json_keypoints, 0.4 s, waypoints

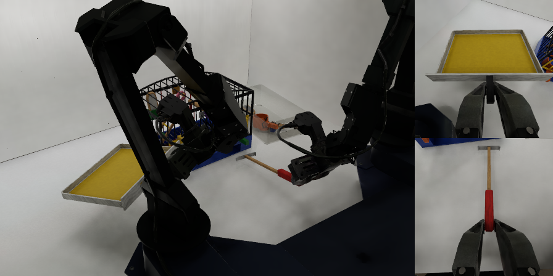R 74 -77 87, 59 -1 -81, -6 -100 -3, 15. L 169 222 169, 62 39 -68, 54 -84 0, 12. Camera -485 553 668, 72 -48 -50, -56 -83 0
{"right": {"points": [3.2, -75.4, 184.2, 74.9, -59.5, 87.7, 72.7, -94.7, 86.8]}, "left": {"points": [94.4, 175.4, 250.7, 177.4, 208.9, 169.2, 160.4, 235.7, 169.1]}}

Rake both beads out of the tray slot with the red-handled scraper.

{"right": {"points": [27.3, -61.0, 183.4, 95.8, -46.6, 85.5, 96.6, -66.5, 85.1]}, "left": {"points": [94.5, 175.6, 250.8, 174.2, 214.1, 169.2, 163.5, 230.9, 169.1]}}
